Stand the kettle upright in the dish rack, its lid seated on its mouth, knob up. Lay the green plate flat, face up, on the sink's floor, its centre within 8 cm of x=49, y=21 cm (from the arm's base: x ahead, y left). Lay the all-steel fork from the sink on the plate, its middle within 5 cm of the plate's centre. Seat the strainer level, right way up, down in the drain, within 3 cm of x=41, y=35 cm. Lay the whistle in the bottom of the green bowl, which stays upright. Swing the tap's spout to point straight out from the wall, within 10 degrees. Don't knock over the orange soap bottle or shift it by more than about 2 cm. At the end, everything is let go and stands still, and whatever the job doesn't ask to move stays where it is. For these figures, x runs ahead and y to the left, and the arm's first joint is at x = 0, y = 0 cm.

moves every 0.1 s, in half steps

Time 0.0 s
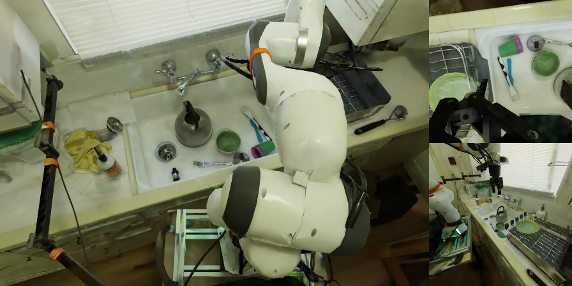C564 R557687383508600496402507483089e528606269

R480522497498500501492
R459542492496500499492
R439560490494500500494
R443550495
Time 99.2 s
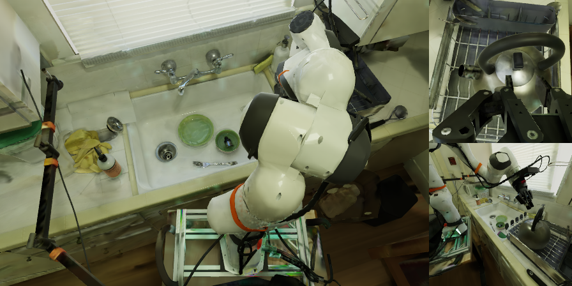C564 R606699419558579523540497408035e536606300

R431558463498504507500
R434556464498504507495
R432554465498504507495
R424560462498506507500
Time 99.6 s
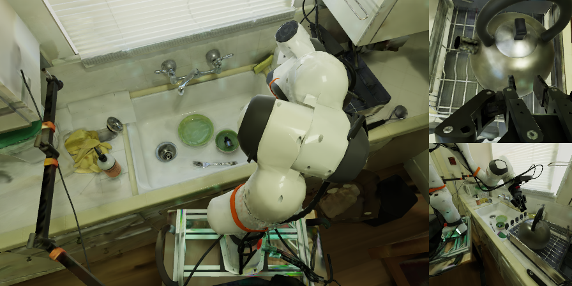C564 R597708415557580519537496407030e535605299

R435548466498504505500
R432550465498504505500
R432552465498506505500
R424560462498506505500
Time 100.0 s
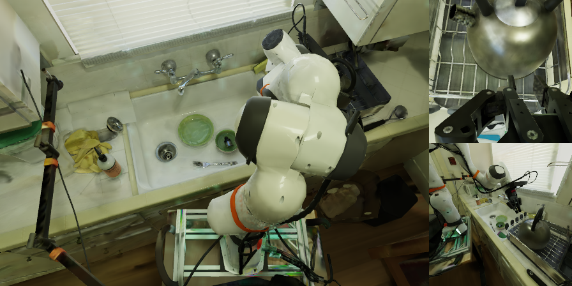C564 R588715412556581516534495406030e534605299

R437550468498504505500
R436552466498504505493
R435556466498506505493
R428562465496506506495
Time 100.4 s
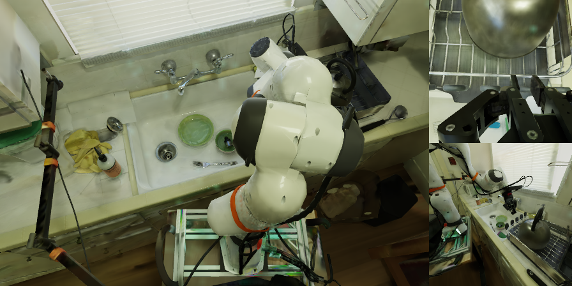C564 R580721409555582514532494405023e533605300

R440554469498506505500
R438558469496506506500
R436562470496508506500
R428570467496508506500
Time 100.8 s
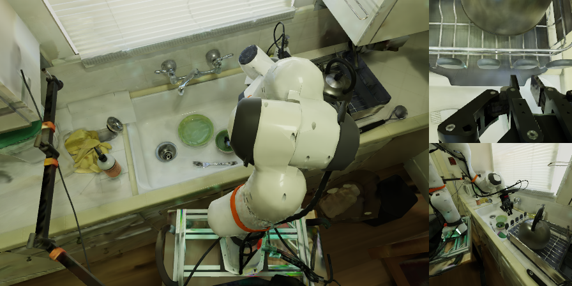C564 R570729405555583511529494405023e531606302

R438562471496506506500
R436564470494508506500
R433566469494508506500
R424572466495510508500
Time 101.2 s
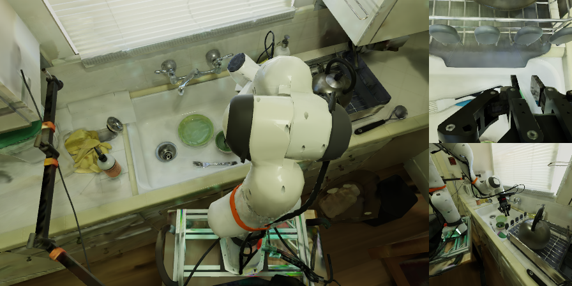C564 R562737402554584509527492404023e529606305

R435562468495510508500
R433564467495510508500
R431566468495510508500
R423572464493510509500
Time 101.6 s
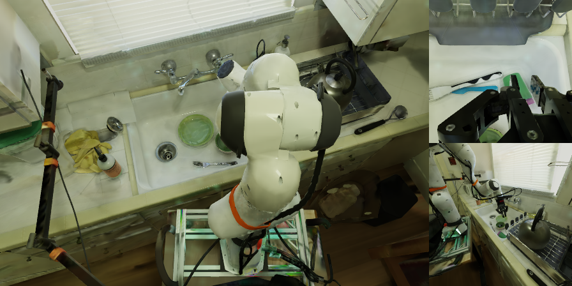C564 R553744398553584505524491403023e526607310

R435562468495508508500
R433566469495510508500
R431568468495510508500
R423574464493510509500
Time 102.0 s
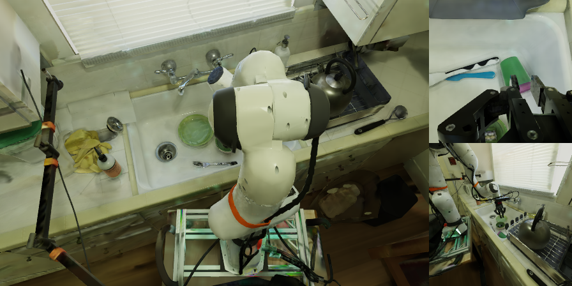C564 R544752395553585502521489403023e522609315

R434564471495508508500
R432568471495510510500
R430570472495510510500
R421574471495512510500
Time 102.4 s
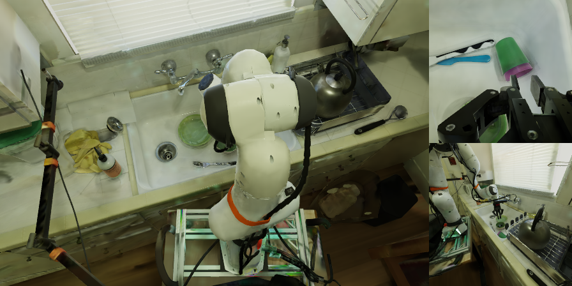C564 R535759390552586498518486403023e518611319

R432564478497510510500
R431566480497510510500
R429570481497510510500
R423576477495510510500
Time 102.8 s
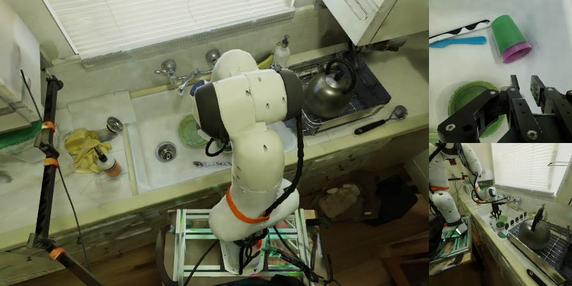C564 R528766387550586495516485402023e515613324

R434566482496508508500
R433568480496510508500
R429570481496510508500
R422574477495512510500
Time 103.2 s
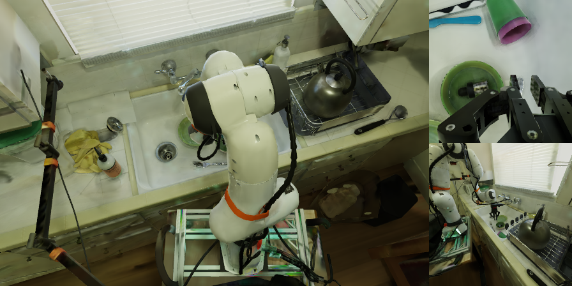C564 R518775383549587492513484402023e509618330

R434564482497510510500
R433566480496510508500
R430570478496510508500
R425574476495512508500
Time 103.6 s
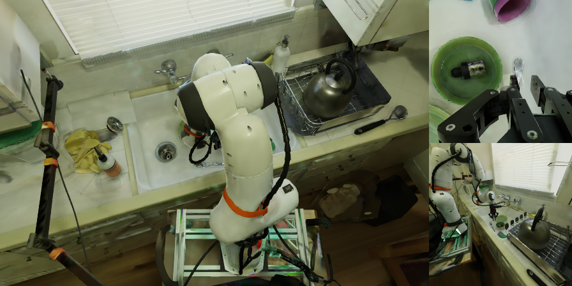C564 R509782380547588489510482402023e504622334

R436566481496510508500
R441562483496510508500
R448554487496510508500
R453550487496510508500
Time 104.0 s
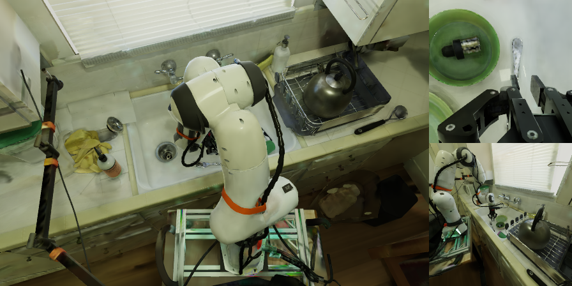C564 R501789377546588486508480402023e500627339

R457544488498508507500
R462540490498508507500
R467534491498508507500
R471530491498508507500
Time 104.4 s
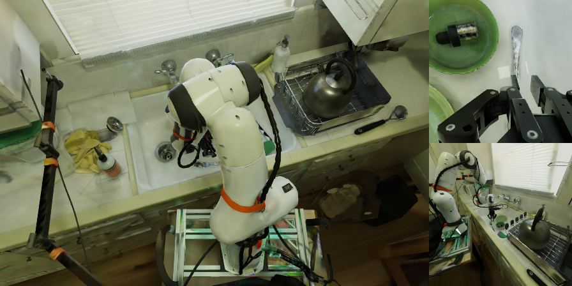C564 R497793376545588484506479402023e498630341

R474528492500506506500
R473528491500506506500
R473528491500506506500
R476524492500506506500
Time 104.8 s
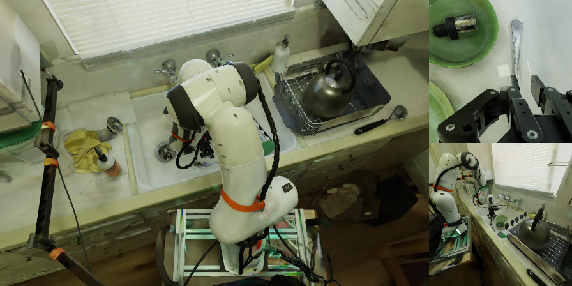C564 R495795375544588484506479402023e497632342

R481520494500506506500
R483518495500506506500
R486516497500506506500
R485514495500506506500
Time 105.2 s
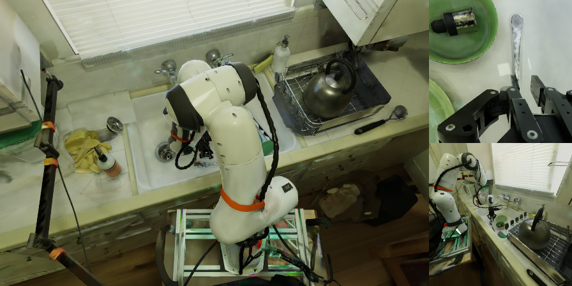C564 R494796375543589483505479402023e496632342

R490512495499504504500
R495508498
R497504499
hold
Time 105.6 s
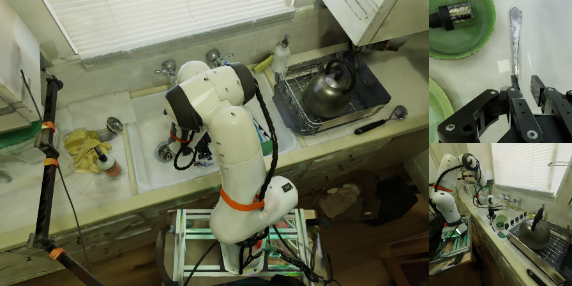C564 R493797374542589483503479402023e496633343

hold
R503498503
R503498501
R503498501
R503498501
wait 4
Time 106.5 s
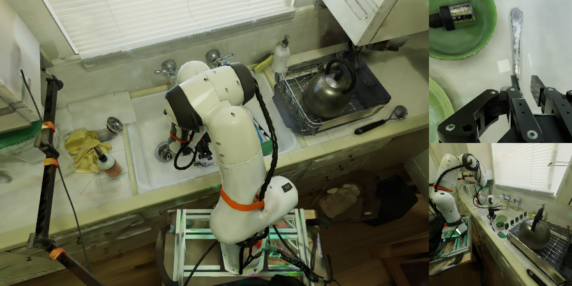C564 R493797375542589483504479402023e496634343

hold
R511524496
R520544491
R524552489
R525556487500502500500
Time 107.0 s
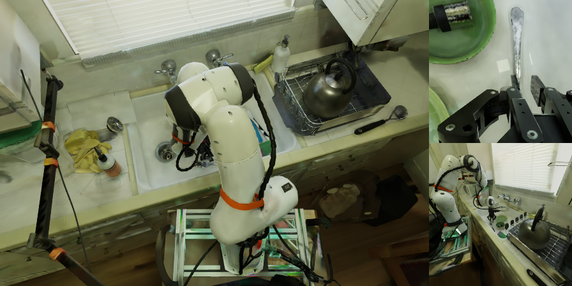C564 R495801373541589482503479402023e495636344

R522552490
R519546495
R513532500
R509528501
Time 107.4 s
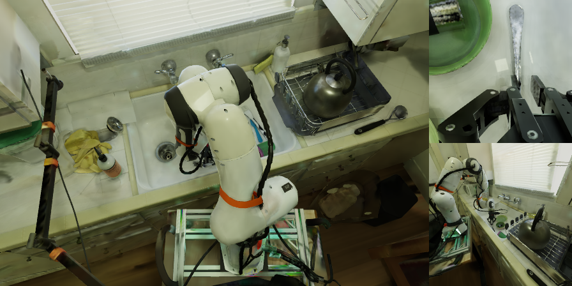C564 R498807372540589480502478403023e494640347

R507524502
R509524501
R509524501
R509524501
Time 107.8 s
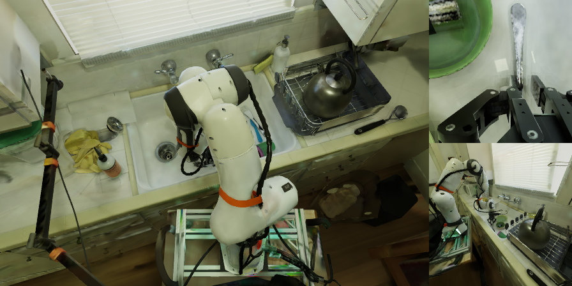C564 R499809371540589480503478403023e493642348

R509524501
R509524501
R506518500
R503514501
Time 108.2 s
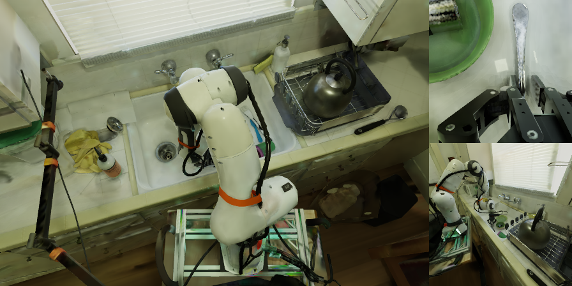C564 R500811371540589480503477403023e493643349

R501510502
R501508502
R501508502
R501508502
R501508502
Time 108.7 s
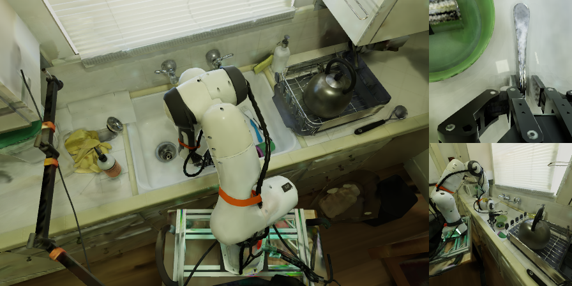C564 R500812371541589482503478402023e493644349

R500508500
R500508500
R502508499
R502508499
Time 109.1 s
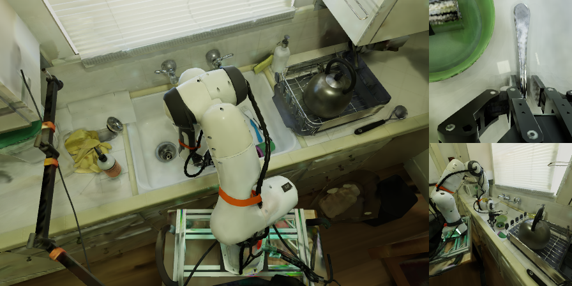C564 R500812372541589482503479402023e492644349

R501508497
R501508497
R501506497
R501504497
R501504497500500500477
R501504497500500500477
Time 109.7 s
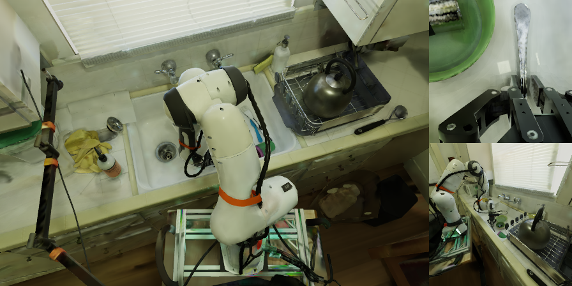C564 R500812372542589483503480402016e492644349

R501504497498500501479
R501502497498502501488
R501502497498502501491
R501502497498502501491
R501502497498502501491
R501502497
R501502497
R501502497
R501502497
R501502497
R501502497
R501482497
R501462496
R501428496
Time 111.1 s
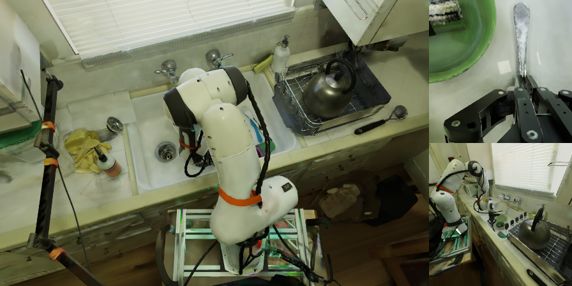C564 R500812372541589483503480402009e493643349

R501394496
R500398494
R500414489
R502438482
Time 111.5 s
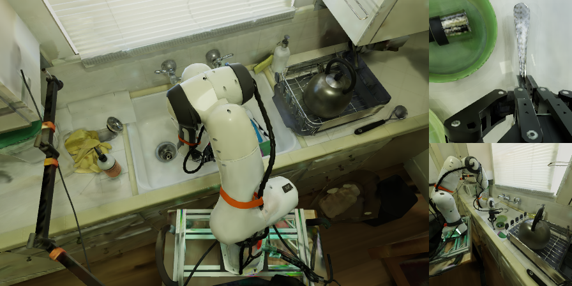C564 R499804374541590484502481402009e496638346

R503456480
R503466480494498500491
R503468484494498500491
R500468489
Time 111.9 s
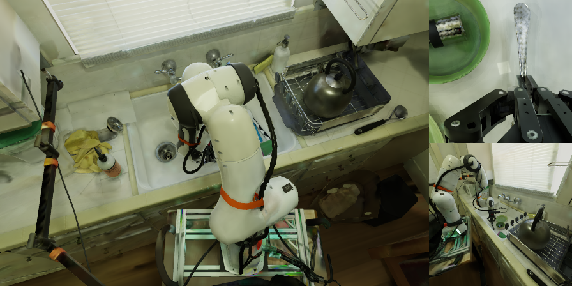C564 R500802372542589482502479402009e497635345

R500474494
R499482496
R499492498
hold
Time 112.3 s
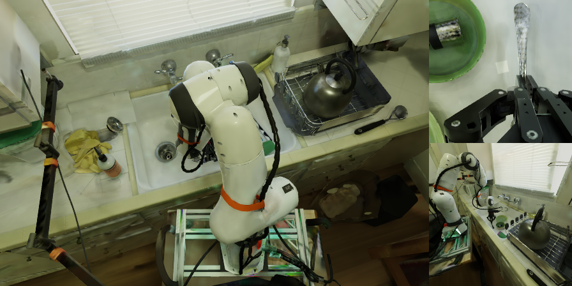C564 R500798371541589482503479402009e498632343

R500506500
R501508502
R499508503
R499508503
R499508503
R499508503
R499508503
R499506503
R498506505
